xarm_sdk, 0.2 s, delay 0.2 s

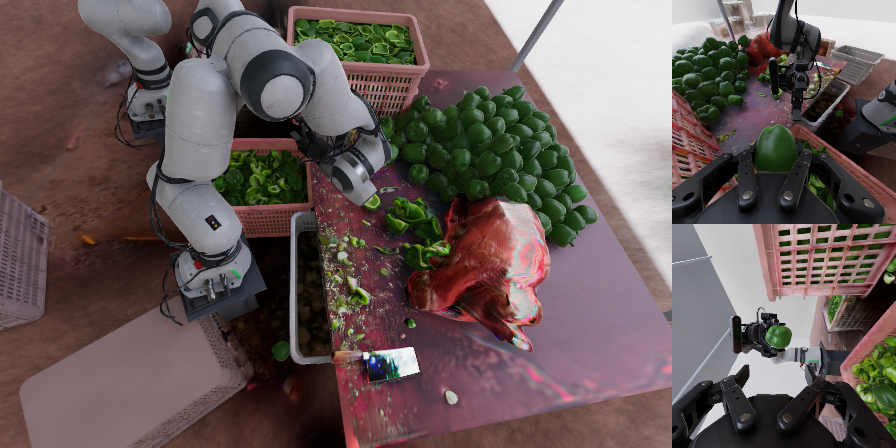R 341 -115 590, -29 95 12, -3 11 -99, 89. L 349 -17 599, 27 -69 -68, -94 -35 -2, 60. Camera 68 -814 1302, 29 38 -88, 88 -46 9
right.set_servo_cartesian([340.9, -115.3, 589.8, -83.3, -0.4, 16.8])
right.set_gripper_position(850)
left.set_servo_cartesian([349.3, -16.6, 599.1, -178.3, -47.5, -70.9])
left.set_gripper_position(575)

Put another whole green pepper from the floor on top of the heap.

right.set_servo_cartesian([348.7, -119.6, 589.5, -80.2, 0.3, 15.0])
left.set_servo_cartesian([322.9, -22.7, 603.9, -180.9, -50.2, -74.4])
left.set_gripper_position(203)
